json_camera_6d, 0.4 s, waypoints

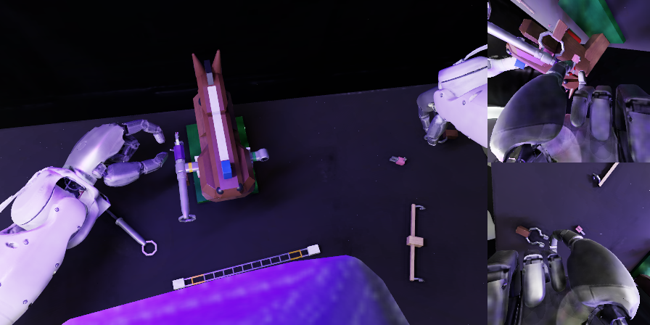R 393 -49 841, 24 70 67, -29 71 -63, 0, tips -41 -89 187, -40 -96 192, -27 -77 97, -7 -80 92, 12 -87 82. L -150 -28 739, 78 0 62, -25 -92 30, 19, tips -45 77 188, -43 109 193, -27 81 96, -7 82 90, 12 88 79. Camera 798, 0 -42 -91
{"right": {"position": [0.393, -0.049, 0.841], "rotation": [0.924, 0.042, -0.380, -0.294, 0.715, -0.635], "gripper": 0.000, "thumb": [-0.041, -0.089, 0.187], "index": [-0.040, -0.096, 0.192], "middle": [-0.027, -0.077, 0.097], "ring": [-0.007, -0.080, 0.092], "little": [0.012, -0.087, 0.082]}, "left": {"position": [-0.150, -0.028, 0.739], "rotation": [-0.570, 0.391, 0.722, -0.246, -0.920, 0.305], "gripper": 0.019, "thumb": [-0.045, 0.077, 0.188], "index": [-0.043, 0.109, 0.193], "middle": [-0.027, 0.081, 0.096], "ring": [-0.007, 0.082, 0.090], "little": [0.012, 0.088, 0.079]}}

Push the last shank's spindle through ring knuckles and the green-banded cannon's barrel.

{"right": {"position": [0.469, -0.077, 0.872], "rotation": [0.820, -0.163, -0.549, -0.104, 0.900, -0.423], "gripper": 0.000, "thumb": [-0.041, -0.088, 0.188], "index": [-0.040, -0.095, 0.192], "middle": [-0.027, -0.077, 0.097], "ring": [-0.007, -0.080, 0.092], "little": [0.012, -0.087, 0.082]}, "left": {"position": [-0.150, -0.028, 0.739], "rotation": [-0.570, 0.390, 0.724, -0.245, -0.921, 0.303], "gripper": 0.022, "thumb": [-0.045, 0.077, 0.188], "index": [-0.043, 0.109, 0.192], "middle": [-0.027, 0.081, 0.096], "ring": [-0.007, 0.082, 0.090], "little": [0.012, 0.088, 0.079]}}
